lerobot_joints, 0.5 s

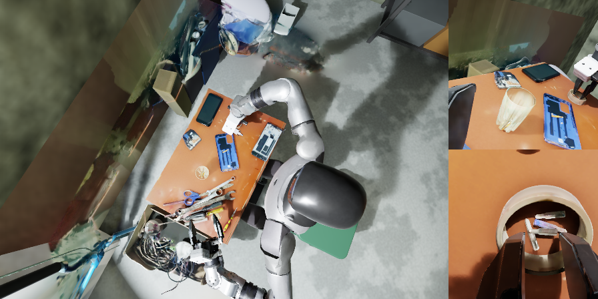R joints -89 -62 115 3 43 29 37, 265 -215 21, -1 0 -100, 100 -8 -1, 19. L joints 40 61 26 -20 -79 -1 -54, 201 193 191, 65 -76 -1, -71 -62 34, 78. Camera 173 94 933, 9 -19 -98, -90 -44 0
{"right_j1.pos": -89.5, "right_j2.pos": -62.5, "right_j3.pos": 114.7, "right_j4.pos": 3.3, "right_j5.pos": 42.6, "right_j6.pos": 28.6, "right_j7.pos": 36.8, "right_grip.pos": 24, "left_j1.pos": 40.4, "left_j2.pos": 61.0, "left_j3.pos": 26.2, "left_j4.pos": -20.0, "left_j5.pos": -78.8, "left_j6.pos": -0.6, "left_j7.pos": -53.9, "left_grip.pos": 95}

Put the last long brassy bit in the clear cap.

{"right_j1.pos": -93.3, "right_j2.pos": -65.4, "right_j3.pos": 114.8, "right_j4.pos": -0.1, "right_j5.pos": 42.4, "right_j6.pos": 29.9, "right_j7.pos": 39.2, "right_grip.pos": 15, "left_j1.pos": 40.4, "left_j2.pos": 61.0, "left_j3.pos": 26.2, "left_j4.pos": -20.0, "left_j5.pos": -78.8, "left_j6.pos": -0.6, "left_j7.pos": -53.9, "left_grip.pos": 96}
